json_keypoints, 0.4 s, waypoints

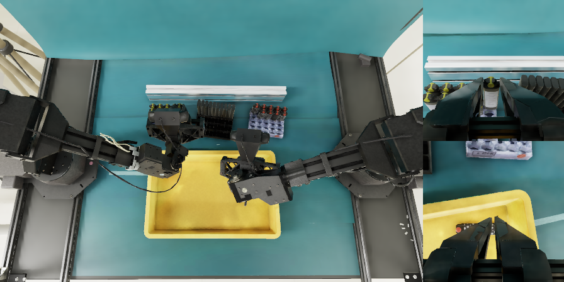R -1 -110 82, 49 -31 -82, -18 -95 25, 2. L 149 110 123, 93 -5 -35, -4 -100 4, 19. Camera -158 24 806, 29 -1 -96, 0 -100 1
{"right": {"points": [-59.1, -73.5, 180.1, 1.4, -100.0, 79.3, -2.5, -120.6, 84.7]}, "left": {"points": [36.8, 115.5, 165.7, 148.2, 90.1, 124.1, 149.6, 129.0, 122.4]}}

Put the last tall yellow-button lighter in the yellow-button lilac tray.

{"right": {"points": [-55.2, -64.9, 177.9, 5.1, -91.1, 76.9, 1.2, -111.1, 82.0]}, "left": {"points": [36.8, 116.2, 152.2, 148.5, 98.8, 110.1, 149.4, 123.1, 109.5]}}
